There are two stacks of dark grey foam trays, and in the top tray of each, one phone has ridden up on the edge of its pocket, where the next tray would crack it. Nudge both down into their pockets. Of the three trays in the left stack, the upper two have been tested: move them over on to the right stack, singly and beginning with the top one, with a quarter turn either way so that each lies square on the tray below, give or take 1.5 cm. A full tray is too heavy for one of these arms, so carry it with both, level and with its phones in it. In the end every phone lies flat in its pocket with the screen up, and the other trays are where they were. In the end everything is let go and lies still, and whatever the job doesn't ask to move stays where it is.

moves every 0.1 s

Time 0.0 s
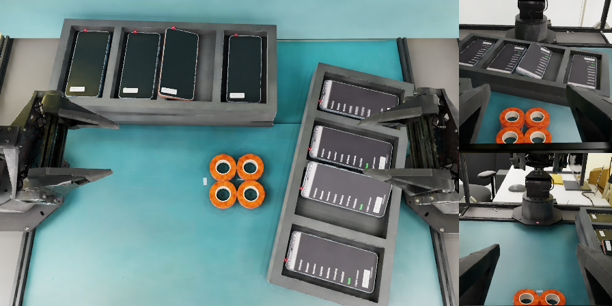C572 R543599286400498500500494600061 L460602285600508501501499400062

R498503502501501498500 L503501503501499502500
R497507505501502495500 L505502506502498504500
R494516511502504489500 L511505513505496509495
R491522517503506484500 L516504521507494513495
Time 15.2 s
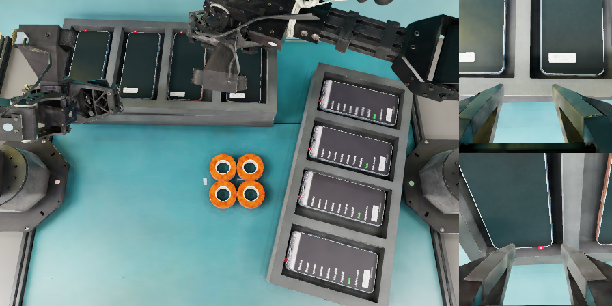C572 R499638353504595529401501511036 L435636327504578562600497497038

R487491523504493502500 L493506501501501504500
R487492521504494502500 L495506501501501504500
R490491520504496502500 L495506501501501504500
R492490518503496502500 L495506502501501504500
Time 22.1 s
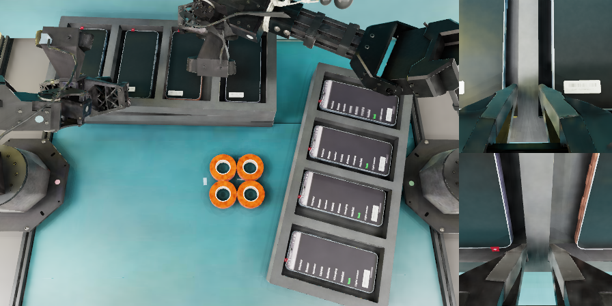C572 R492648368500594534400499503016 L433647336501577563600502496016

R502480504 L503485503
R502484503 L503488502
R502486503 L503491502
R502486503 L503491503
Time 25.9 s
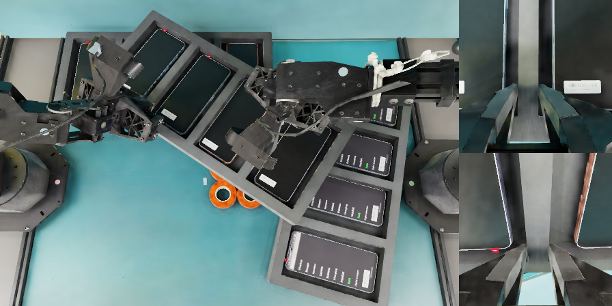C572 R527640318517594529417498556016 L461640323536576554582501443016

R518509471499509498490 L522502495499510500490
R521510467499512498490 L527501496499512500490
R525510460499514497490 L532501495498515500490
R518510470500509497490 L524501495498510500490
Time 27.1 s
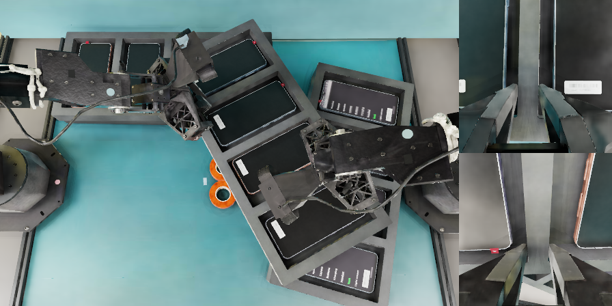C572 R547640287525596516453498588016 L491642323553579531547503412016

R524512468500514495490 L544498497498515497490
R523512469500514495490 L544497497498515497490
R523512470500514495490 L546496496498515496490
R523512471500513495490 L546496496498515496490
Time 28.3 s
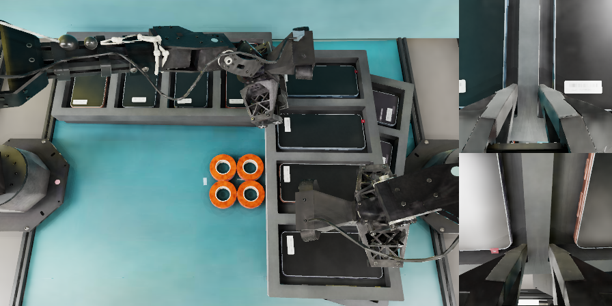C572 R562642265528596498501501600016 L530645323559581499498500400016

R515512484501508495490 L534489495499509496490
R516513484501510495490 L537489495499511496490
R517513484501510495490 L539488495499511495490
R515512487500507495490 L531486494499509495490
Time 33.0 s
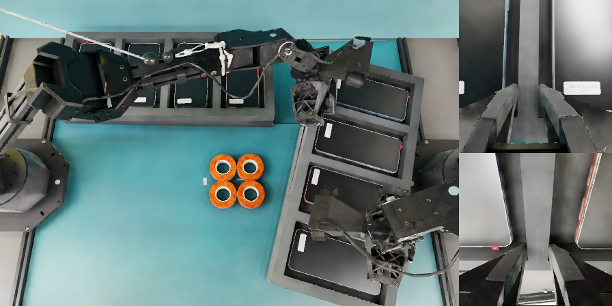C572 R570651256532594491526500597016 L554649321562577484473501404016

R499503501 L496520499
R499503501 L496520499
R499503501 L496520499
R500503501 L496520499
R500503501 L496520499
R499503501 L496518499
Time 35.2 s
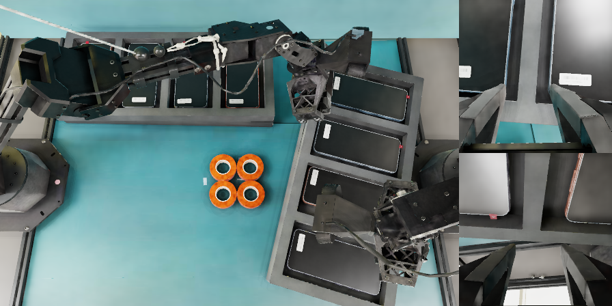C572 R570641259533594493516502599036 L549643322560579487481498402035

R482481529501487501500 L468469500503486497500
R482491530501488501500 L466483499503487498500
R482495531501488501500 L464490497502487498500
R481497531501487501500 L462493497502487498500
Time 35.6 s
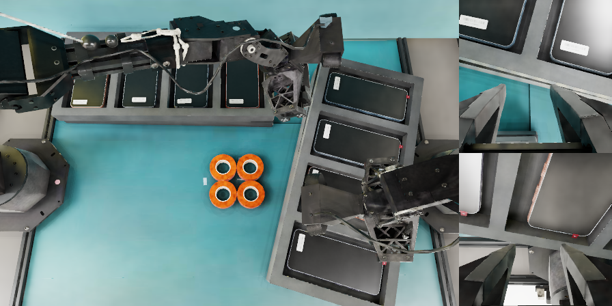C572 R564638268533595499497502600036 L537638324562578500500499400035

R481497530502488501500 L463494497502487498500
R480497531502488500500 L463494498503487499500
R480497533501487500500 L461496498503487499500
R481498531501488501500 L465498497503488499500
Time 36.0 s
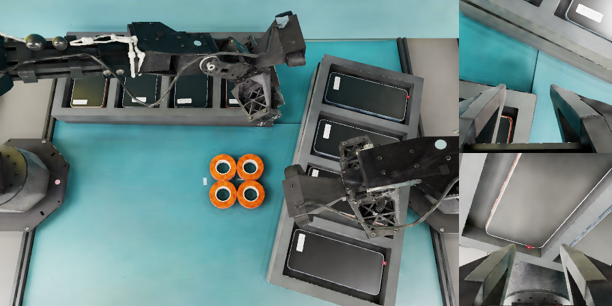C572 R558638278533594505479502598036 L523637324562577512520500402035

R480497532501488501500 L464498498503488499500
R479497534502486501500 L462499498503487500500
R480497532502488501500 L465500498503489500500
R479497533502488501500 L465500498504489500500
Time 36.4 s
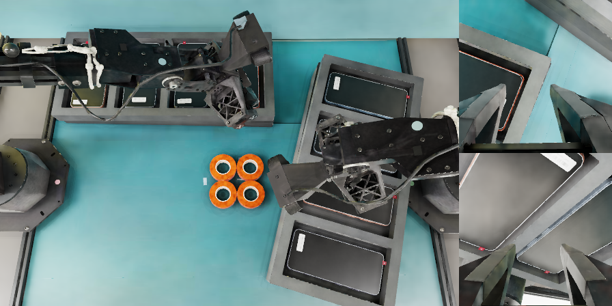C572 R551638289531594512461501592036 L510636325560576524538500408035

R477497535501486501500 L463501498504487501500
R479497532501488502500 L467501498504489501500
R478497533501488502500 L466502498504490501500
R476497535501486502500 L463504499503488502500
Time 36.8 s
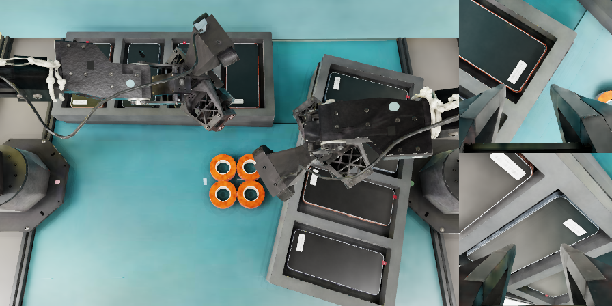C572 R544639299528594517444502583036 L498636325555575536555500417035

R479496532502488502500 L467504499503489502500
R478496533502488501500 L468505498503489502500
R475496535502487501500 L466506499503488502500
R477497533501488502500 L468506499504489503500
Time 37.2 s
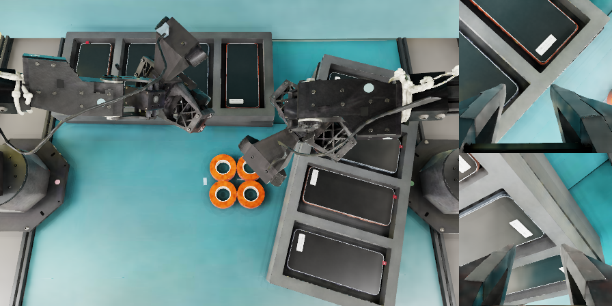C572 R536639309525594522430501571036 L486635325548575546569499428035

R477497534501488502500 L468506499504489503500
R475497536501487502500 L467507499503487503500
R476497534502488502500 L469508499503488503500
R476496535502488502500 L469508499503488503500
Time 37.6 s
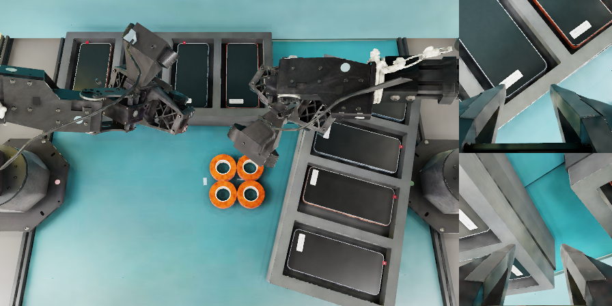C572 R528640320520594526418501557036 L475636325540574554581499441035

R474496536502487502500 L468508499503487503500
R475497535502488502500 L470508499503488503500
R475496536501488502500 L471508499503488503500
R474497536501488502500 L470509500503487503500
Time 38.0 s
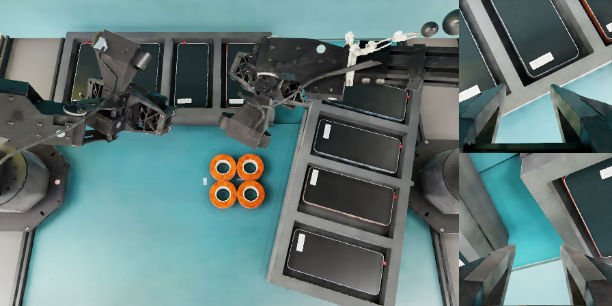C572 R519641330515594529409502541036 L464637325530574560590498457035

R474496536502488502500 L470510500503487504500
R474496536502488503500 L470510499503487504500
R473496536502487503500 L470510499503487504500
R474496537502488503500 L471510499503487504500
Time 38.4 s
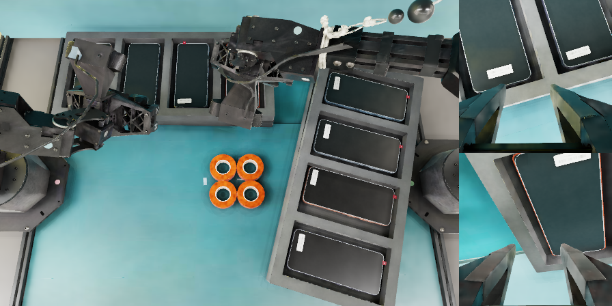C572 R510643341509594532403501523036 L453639324519573565597498474035

R474495538502488502500 L471510499503487504500
R473496537501488502500 L471510499503487503500
R474496537501488502500 L471510499503487504500
R484493526502493503500 L482508500503493504500
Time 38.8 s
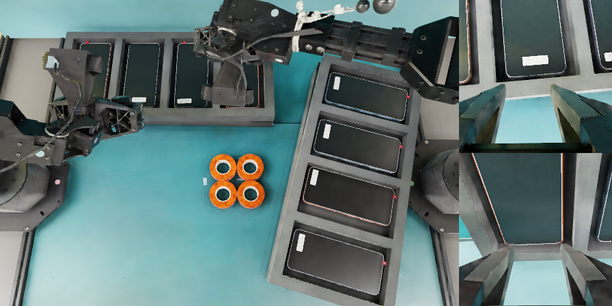C572 R501645351504594533400502506036 L444641324508573568600497491035

R486492523502496503500 L484508501502495504500
R484491522502496503500 L484508500502496504500
R485492522501497502500 L483509500503496505500
R488490521501498502500 L485507501503496504500
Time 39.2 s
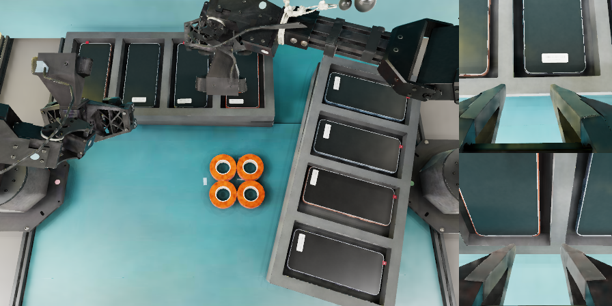C572 R495646357501594533400501499036 L439642323504573568600497498035

R491490518502499502500 L487507501503497504500
R493489515502499503500 L490506501502498504500
R494489513502500503500 L492506501502500505500
R496488513501501502500 L493505501503501505500
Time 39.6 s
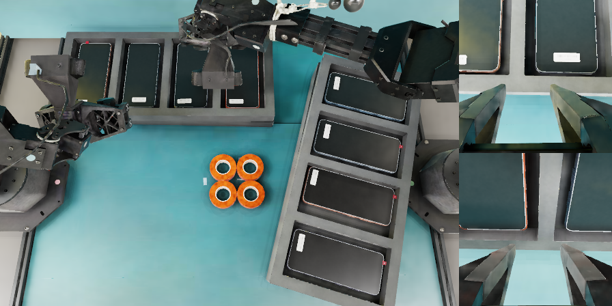C572 R492647360500594533400501496036 L436643323502573568600497501035

R496488513501502502500 L492505501503501505500
R496488512502502502500 L492505501503501505500
R496488513502502502500 L493505502503501504500
R498488510502501502500 L495505502502501504500
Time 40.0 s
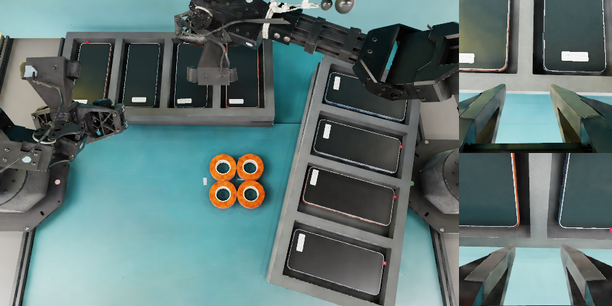C572 R491648362500594533400501496036 L434644323501573568600497501035

R500487508502502502500 L497504502502501504500
R501486507502502503500 L498504502503502505500
R501486506502502503500 L498504502503501505500
R501486506502502502500 L498504502503501505500
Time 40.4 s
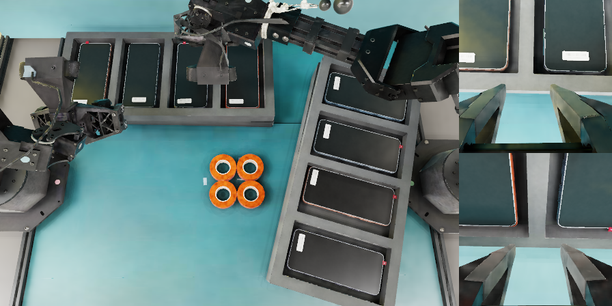C572 R490648363500594533400501496036 L434644323501573568600497501035

R502486506501502502500 L498504502503502505500
R502487505501502502500 L499503502502501504500
R501489504 L499502501
R500490502
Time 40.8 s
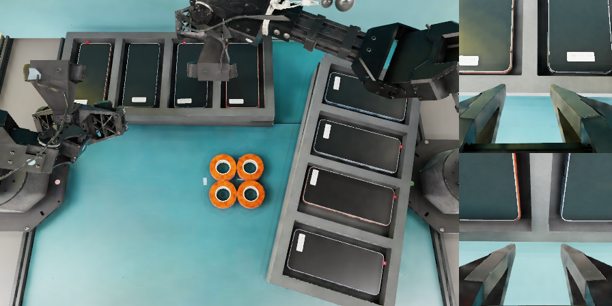C572 R491647364500594533400501498036 L433645323499572570600501501035

R499490501
R498493500
R499496499
R500498500
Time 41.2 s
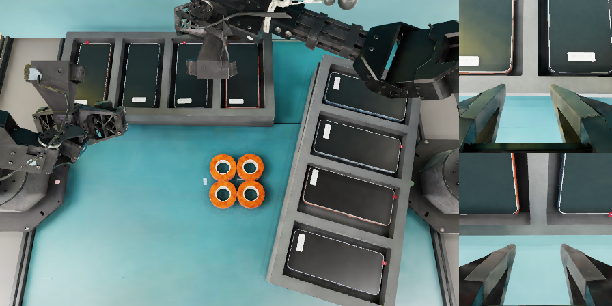C572 R491645364499594534400500498036 L433645323499572570600501500035

hold
hold
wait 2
R500508502 L501505505
R500514504 L501511510
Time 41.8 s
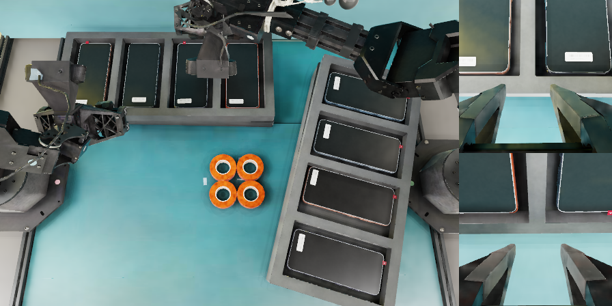C572 R490644364498594534400499498036 L434646324500572570600501500035

R501522505 L499518516
R503529507 L496520518
R503532506 L495520517500500501500
R504532505499501497500 L495517514
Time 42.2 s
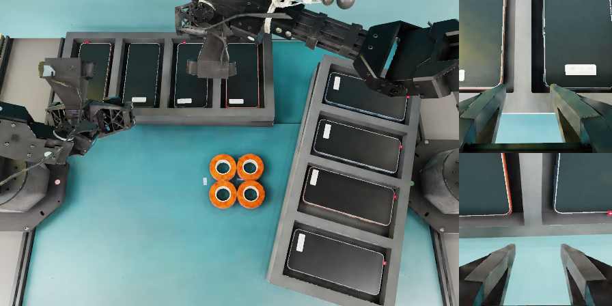C572 R490648367496593536400496498036 L435651329500571570600500499035

R504531504499501497500 L496514512
R504527502498501497500 L495510508
R504526501498501497500 L495508507
R504525501498500496500 L495508506
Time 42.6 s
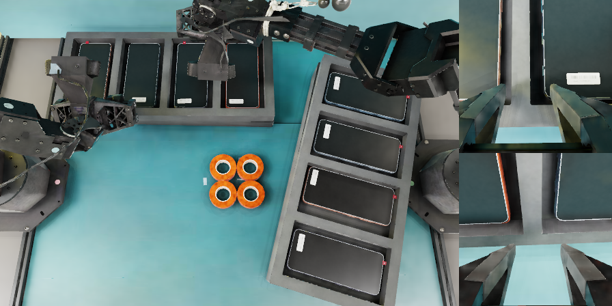C572 R490651368496593536400496499036 L435654332501571570600500499035

R504525502498500496500 L495508507
R504525502498500497500 L494508507
R503523503 L494508507
R504522502499500497500 L494507505
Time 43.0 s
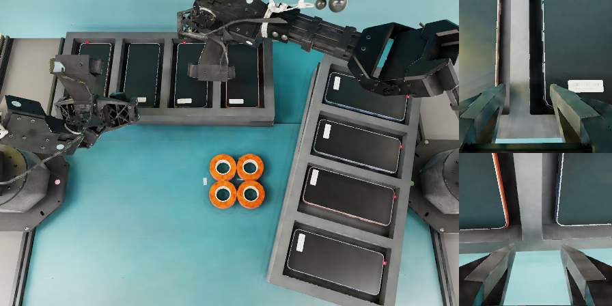C572 R490654369496593536400496499036 L435656334501571570600500499035

R505521500498500496500 L494504503
R504519498498500496500 L494503502
R504518498498500497500 L494502501
R503516499498500497500 L494502501
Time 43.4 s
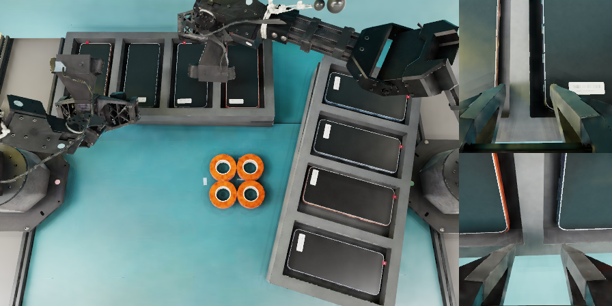C572 R490655369497593535400497499036 L435657334501571570600500499035

R504516499498500497500 L494502501
R503512499 L496502501
R502507500 L497501501
R501505499
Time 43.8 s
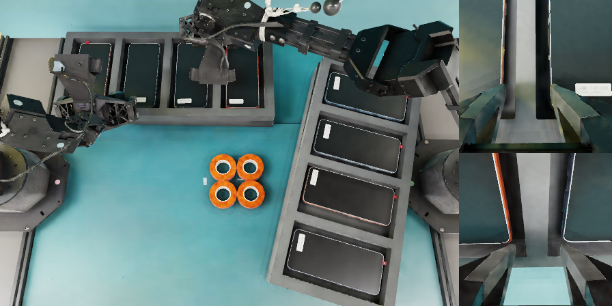C572 R490658369498594534400499499036 L434657335500571570600501500035

R501504499
hold
hold
hold
hold
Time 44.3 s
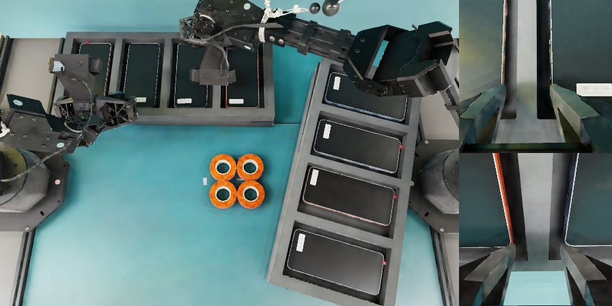C572 R491659369499594534400499499036 L434657335500571570600501500035

R500500500501500500464 L500500500500500499464
R500500500501500500464 L500500500500500499464
R500499500500500500479 L500500500500500500478
R500499500500500500485 L502500500500500500484
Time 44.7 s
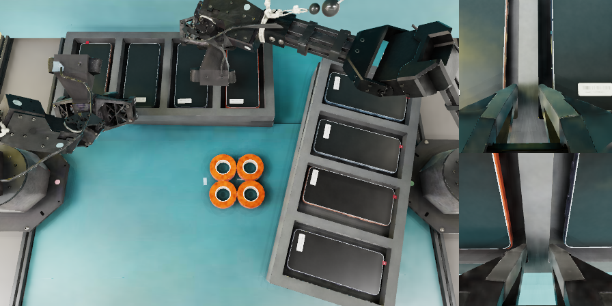C572 R491659369499594534400499499016 L433657335500572570600501500016

R500499500500500500485 L501500500500500500484
R500498500500500500485 L501499500500500500484
R500494500501500500490 L501496500
R500489500 L501492500501500500490
R500482500 L501486500
R500476501502500500490 L501481501503500499490
R500474503 L502481501503500499490
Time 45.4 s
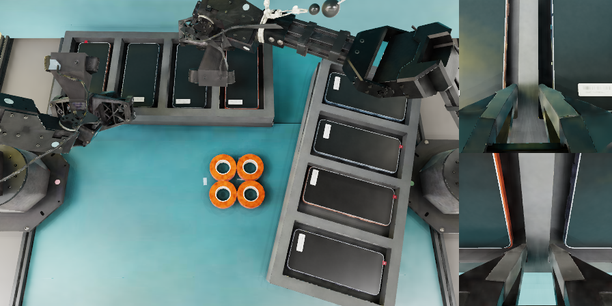C572 R490658368500594533400500500016 L433655334499572570600502499016

R500473504503499501490 L503482502503499499490
R501476506503499501490 L504486502
R500479506503499501490 L503489502
R501480507503499501490 L504491502
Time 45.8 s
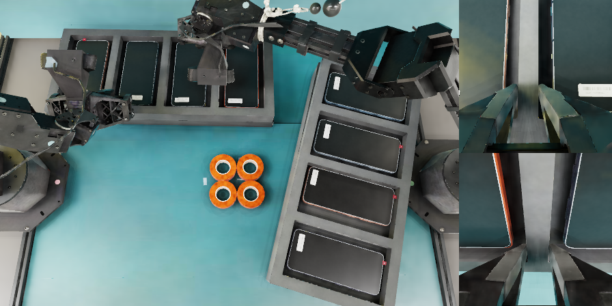C572 R490656367500594533400500500016 L433653334499571570600502499016

R501481507503499501490 L503493503
R501482506503499501490 L504493503
R501482506503499501490 L504493503
R500484505503500502490 L502495502
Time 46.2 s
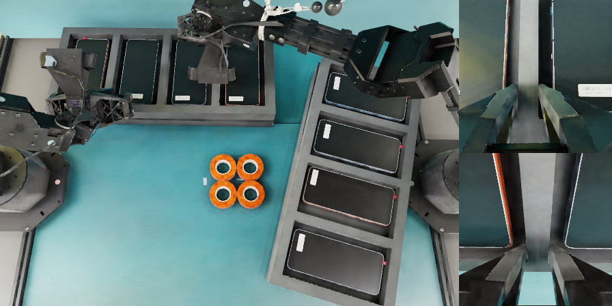C572 R491655368501594535400501499016 L433652334499571571600502499016

R500488504 L502496501
R499491503 L501498500
R499494501
R499496501
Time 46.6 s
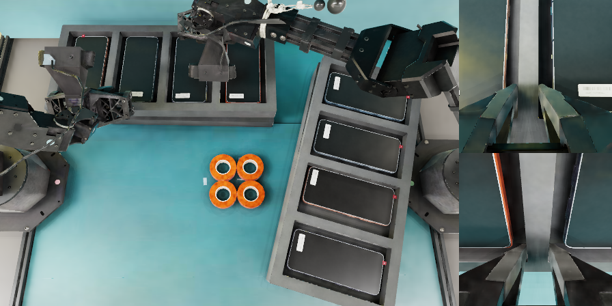C572 R491653369500593536400501499016 L434651335499570572600501500016

R499497501
R499497501
R499498501
R499498500
hold
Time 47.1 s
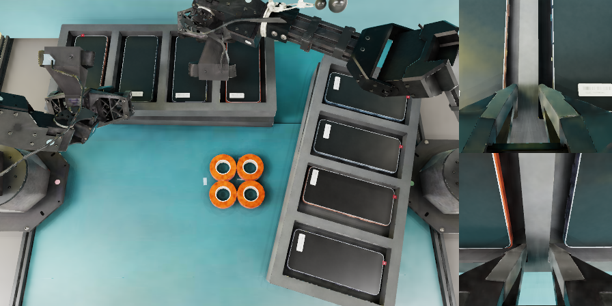C572 R491652369499593536400500499016 L434651335499570572600501500016

hold
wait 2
R500495499 L500496500
R500490499 L500491500
R499477500 L501477500
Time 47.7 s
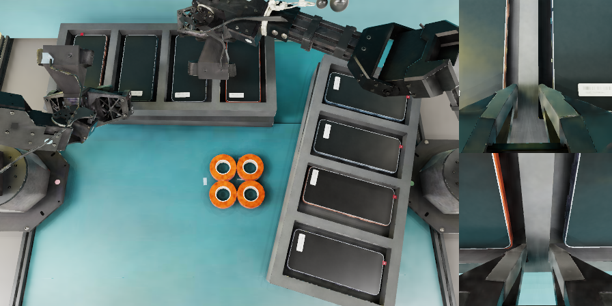C572 R491650369499593536400499499016 L433649334499570571600501500016

R499466500 L500467500
R507458489500502500490 L504460495500503499490
R515456477500505500490 L509457489499506499490
R520470468500507499490 L512470485499508499490
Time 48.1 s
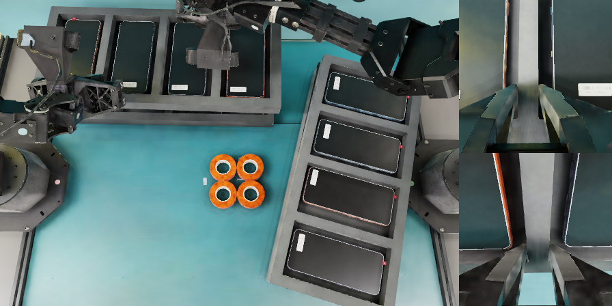C572 R493636364499593536400498504016 L435636332503570571600501495016

R522488464500508498490 L514484484500509499490
R523501463500509498490 L515494484500509500490
R517505474500506498490 L512496489500507500490
R518506475500506497490 L513496491500507500490
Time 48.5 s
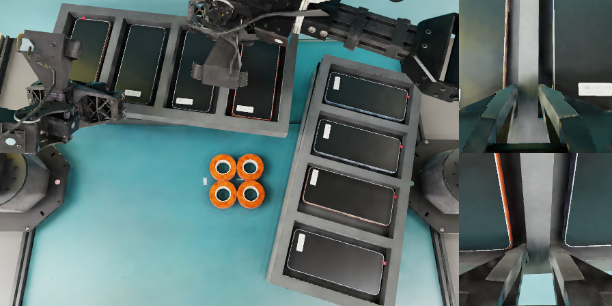C572 R500632353502593536401497513016 L438634327509570570599501486016

R521507471500508497490 L515497490500509500490
R524508465500509497490 L518497488500510499490
R518509474500506497490 L514497491500507499490
R519509475500507497490 L516497493500508499490
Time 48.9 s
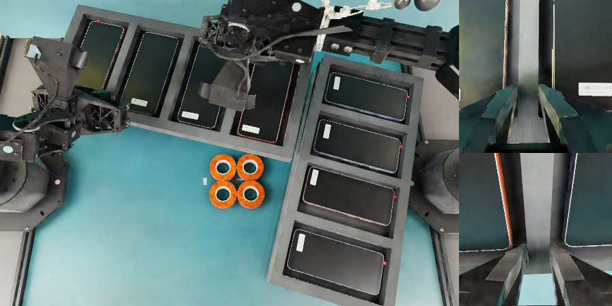C572 R506632343505594535403497523016 L443634324516571569597501476016

R522510471500508497490 L519497493500509499490
R525510466500510497490 L521498491500511499490
R519510474500507496490 L517498493500508499490
R519510474499507496490 L518497494501509499490
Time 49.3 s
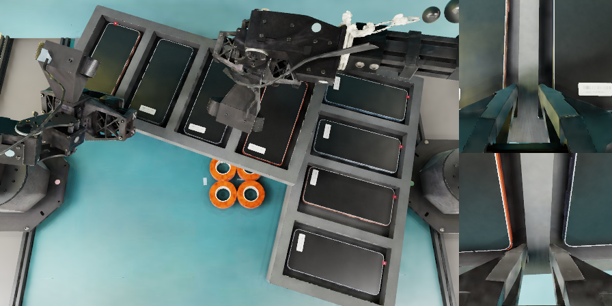C572 R513632334508594534406496533016 L448634321523571567594501466016

R523511471499509496490 L522497494501510499490
R526511465499511496490 L525497494500512499490
R520511473499508496490 L519497495500509499490
R520512473499509496490 L521497496500510499490
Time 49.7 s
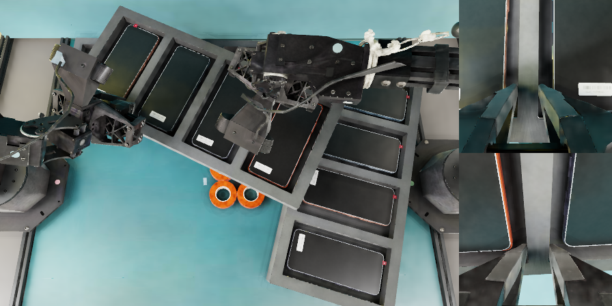C572 R520631324511594532410496544016 L453634319531571564590501456016

R523512469499510496490 L525496497501512499490
R526512465500512495490 L528496496501513499490
R520512474500508495490 L522496497501510500490
R520512473499509495490 L525496498500511499490
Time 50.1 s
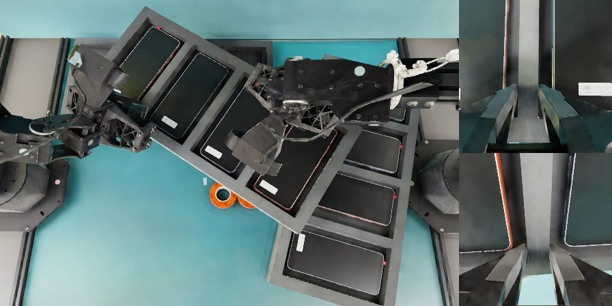C572 R527631314515594530417496555016 L460634318538571559583501445016

R523512470499511495490 L529495500500513499490
R527512464499513495490 L533495499500515499490
R520512473499509495490 L526495499500511499490
R520513473499510495490 L528496499500511499490
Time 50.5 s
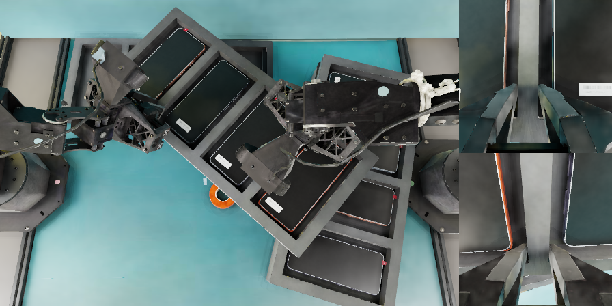C572 R534631305518595527425496566016 L468634318546571553575501434016

R523514469499512494490 L533495500500514498490
R527513463500514495490 L539494500500516498490
R528513462500515494490 L543494501500517498490
R528513462499515494490 L546493502500518497490
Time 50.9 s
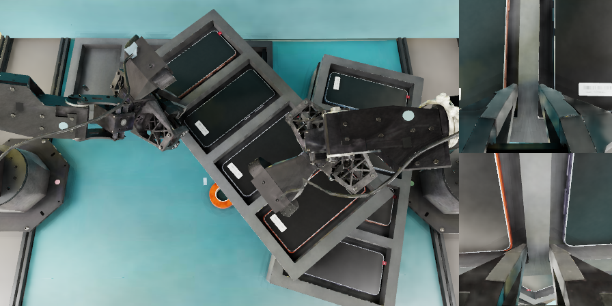C572 R541632293522595522439496579016 L480634318554572544562502421016

R526513467499514493490 L543493502500516497490
R525513468499513493490 L544492502500516497490
R525514468499514493490 L546491502500516496490
R525513469500514493490 L545491502500516496490
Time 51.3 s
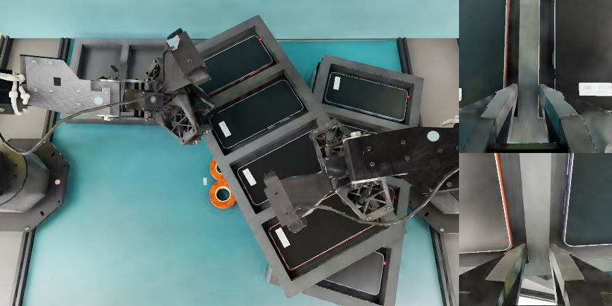C572 R549632283525596515456497590016 L493635319560573532545502411016

R524514471500513493490 L547489502499516495490
R523514472500514493490 L548489502499516495490
R523514473500513493490 L548488503499515495490
R522514474500513493490 L549487502499514494490
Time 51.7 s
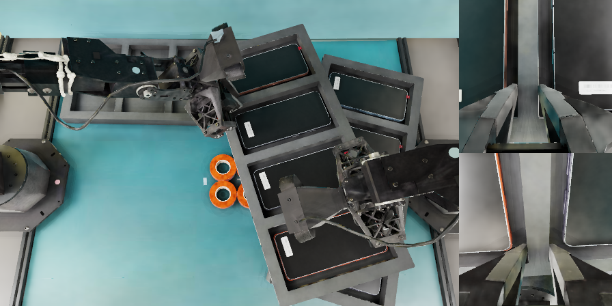C572 R555633274527596509473499596016 L507636320565574519526502403016

R521514476500513493490 L549486502499514494490
R521514476500513492490 L550485502499514494490
R516513483500508493490 L536484501499509494490
R515514485500508493490 L536483500499509495490
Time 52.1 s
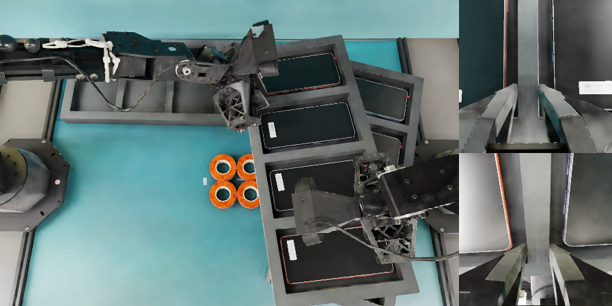C572 R560633268529596502489501599016 L520638321567574507510500401016

R516515484500510493490 L542481501500511495490
R518515481501513492490 L548481501500513494490
R515514486501509492490 L537480499500509494490
R514514487501508493490 L537479499500509494490
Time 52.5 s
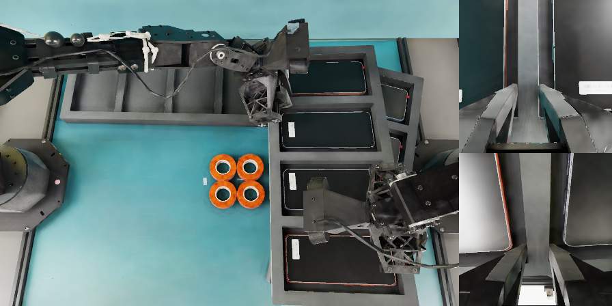C572 R563634263529596497503502600016 L531639322567575497496499400016

R515515487501509493490 L540478500500511493490
R515515486501510493490 L542477499500511493490
R513514488501507493490 L534475498500509493490
R511514490501506493490 L530474497500507493490
